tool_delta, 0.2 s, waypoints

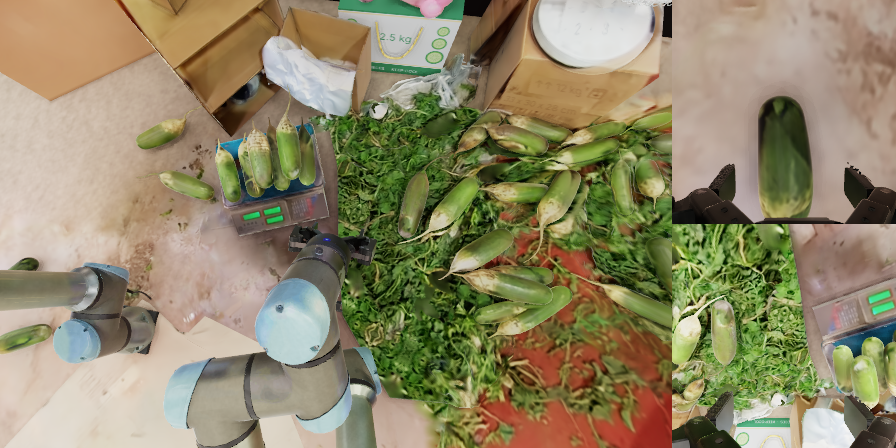R -45 600 98, 9 88 48, -98 0 18, 87. L -1185 910 23, 0 100 0, 64 0 -77, 88. Camera 1029, -8 98 18, 100 8 0

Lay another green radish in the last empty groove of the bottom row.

R500500500500500500501 L483494521501499496500
